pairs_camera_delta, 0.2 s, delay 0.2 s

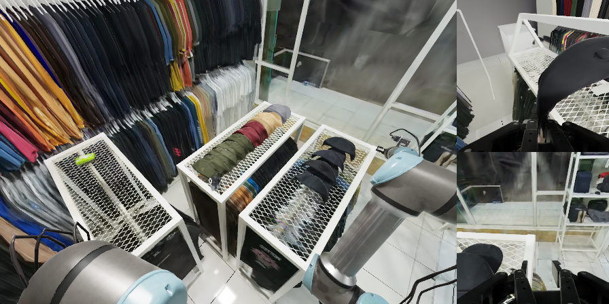R 859 7 1055, 48 -3 88, 79 44 -42, 41. L -478 776 239, -72 67 18, -38 -60 71, 9. Camera 955, -2 -69 -72

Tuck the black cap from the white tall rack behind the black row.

R: position x=+0 y=+0 z=+0 grip=-1 | L: position x=-21 y=-179 z=+19 rotation rx=+7.4 ry=-0.9 rz=+9.0 grip=-9
